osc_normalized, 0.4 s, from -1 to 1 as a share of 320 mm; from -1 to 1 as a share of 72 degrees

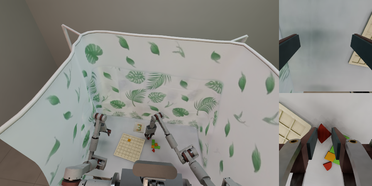R 516 -7 49, 0 6 -100, 38 -92 -6, 25. L 474 393 112, 3 -3 -100, 1 -100 3, 78. Camera -118 50 1300, 69 4 -72, 7 -100 1

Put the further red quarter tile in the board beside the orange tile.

[-0.099, 0.314, -0.031, -0.017, -0.004, 0.099, 0.62, 0.000, 0.000, 0.000, 0.000, 0.000, 0.000, -1.00]
